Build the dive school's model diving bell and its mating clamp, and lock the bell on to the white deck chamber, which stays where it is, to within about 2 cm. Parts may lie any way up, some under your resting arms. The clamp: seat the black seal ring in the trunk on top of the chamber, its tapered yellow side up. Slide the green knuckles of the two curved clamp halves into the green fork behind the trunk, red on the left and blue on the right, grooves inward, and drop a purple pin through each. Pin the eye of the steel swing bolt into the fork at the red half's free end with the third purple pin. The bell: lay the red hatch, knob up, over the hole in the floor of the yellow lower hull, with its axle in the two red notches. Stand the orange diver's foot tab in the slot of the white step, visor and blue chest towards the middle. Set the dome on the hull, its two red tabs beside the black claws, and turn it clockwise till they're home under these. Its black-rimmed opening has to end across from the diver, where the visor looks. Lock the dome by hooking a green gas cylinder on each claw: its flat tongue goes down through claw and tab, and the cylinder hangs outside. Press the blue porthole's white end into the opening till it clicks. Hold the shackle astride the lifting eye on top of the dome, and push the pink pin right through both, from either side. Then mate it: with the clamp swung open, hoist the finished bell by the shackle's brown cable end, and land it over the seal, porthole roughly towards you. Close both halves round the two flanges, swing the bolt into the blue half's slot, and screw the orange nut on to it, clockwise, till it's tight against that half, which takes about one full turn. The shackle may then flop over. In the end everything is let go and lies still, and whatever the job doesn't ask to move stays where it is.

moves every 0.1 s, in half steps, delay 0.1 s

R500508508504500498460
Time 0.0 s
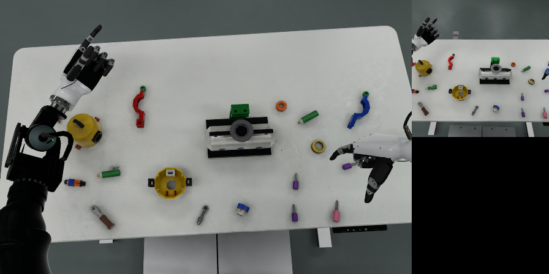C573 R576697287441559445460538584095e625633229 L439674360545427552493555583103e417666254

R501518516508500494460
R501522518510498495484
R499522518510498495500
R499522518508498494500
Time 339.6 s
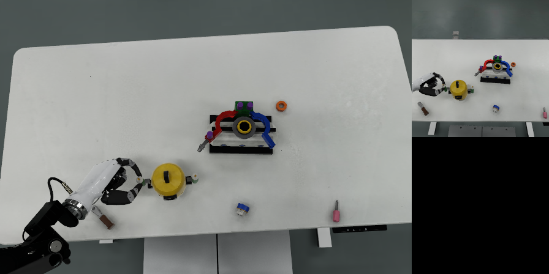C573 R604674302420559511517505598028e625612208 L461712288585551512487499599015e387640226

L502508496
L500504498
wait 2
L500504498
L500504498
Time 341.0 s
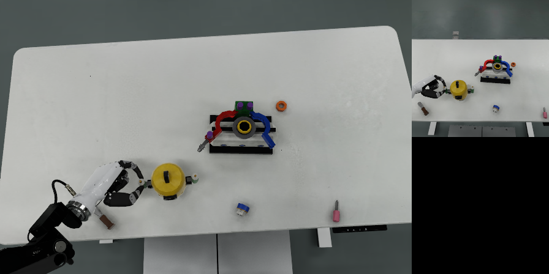C573 R604674302420559511517505598028e625612208 L461716288585551511487499599015e387643227

L500506500
L500512500
L500514498
L500508498
hold
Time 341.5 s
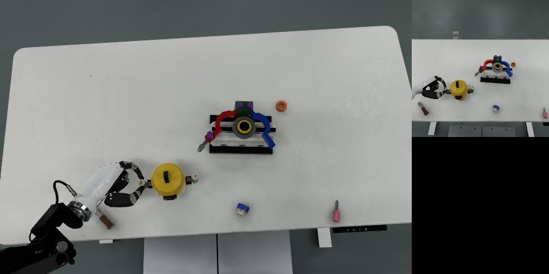C573 R604674302420559511517505598028e625612208 L461718288585551511487500599015e388644228

hold
hold
L500500500500500500520
L500500500500500500520
L500500500500500500513
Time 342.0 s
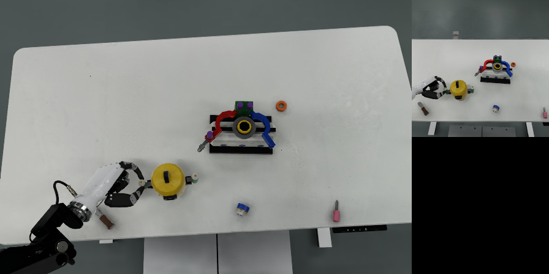C573 R604674302420559511517505598028e625612208 L461718288585551511487500599019e388644228

hold
hold
hold
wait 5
R490508497500496496524 L494498500
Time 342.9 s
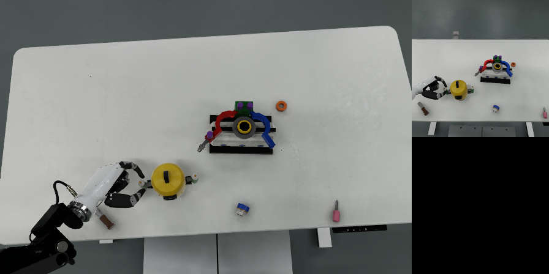C573 R604674302420559511517505598028e625612208 L461718288585551511487500599025e388644227

R480514493502492496524 L488494499
R474514492502488498514 L484492497
R476518493500488498505 L484492499
R474518492502490498500 L486490499
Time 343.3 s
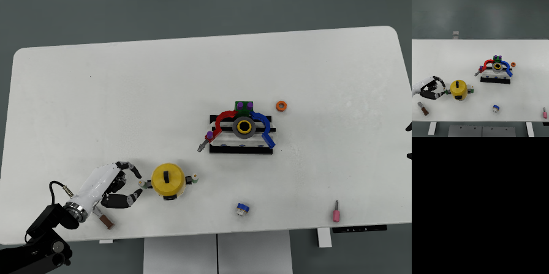C573 R600677301421561506510504599048e625614208 L459717287585551511488500599025e387642226

R472516492502490498500 L484490501
R478514493500490498500 L488490501
R478514495502490498500 L486486501
R476514495502490498500 L482482503
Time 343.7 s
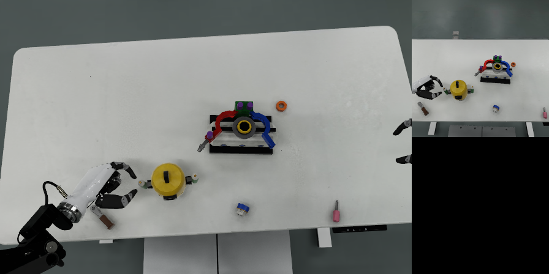C573 R596680300422563502503502600049e626617208 L456716287585551511487500599025e386640224

R472514492502488498500 L480482505
R472514492502488498500 L480482505
R472514492502488500500 L478482505
R472514494502488498500 L478482505
